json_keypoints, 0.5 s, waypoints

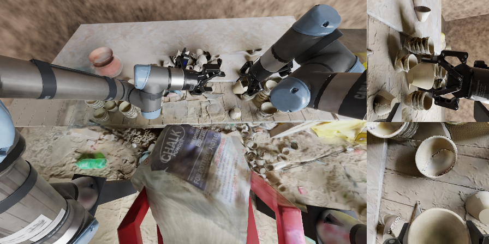R 554 -172 113, 16 20 -97, -92 -33 -22, 72. L 503 -43 195, 32 -87 -37, 4 -38 93, 88. Camera 138 39 584, 40 10 -91, 11 -99 -6
{"right": {"points": [534.5, -196.5, 228.9, 596.2, -157.4, 123.2, 511.8, -187.5, 102.8]}, "left": {"points": [464.7, 61.3, 239.5, 505.2, -63.7, 244.9, 500.6, -23.1, 145.3]}}

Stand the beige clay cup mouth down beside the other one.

{"right": {"points": [528.0, -193.7, 224.1, 553.6, -117.8, 130.9, 502.4, -128.7, 123.0]}, "left": {"points": [464.7, 61.5, 239.2, 505.2, -63.5, 244.7, 500.7, -23.0, 145.1]}}
